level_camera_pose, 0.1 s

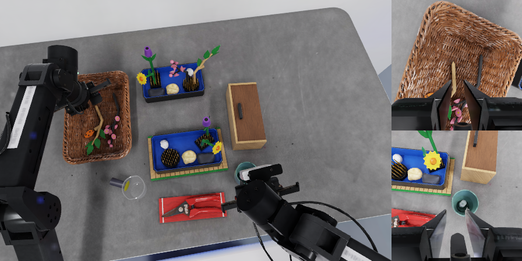R 130 612 101, -13 81 57, 97 -1 24, 28. L -302 653 336, -4 96 28, 88 -10 46, 19. Camera 743, 0 93 36, 100 0 0
R533653275487581557597499524028 L425663334496596528588490546019

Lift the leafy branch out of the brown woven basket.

R533653275487581557597499524030 L423665333496597524588492548020
